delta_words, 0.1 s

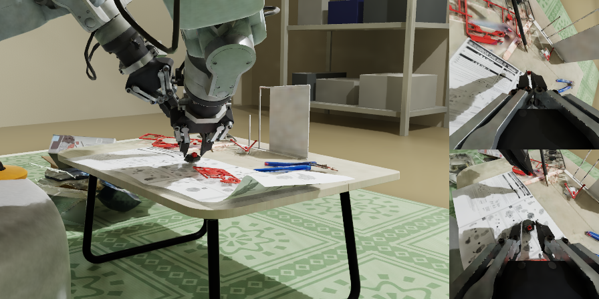R -50 172 903, -16 66 73, 98 0 22, 24. L -71 137 992, 53 81 25, 84 -47 -28, 6. Camera 198, 0 18 98, 100 0 0

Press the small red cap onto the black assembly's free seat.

R right 4 down 8 near 2 tipaway 0 close 24 L right 2 up 11 near 13 tipnear 12 ccw 5 tipright 1 close 6
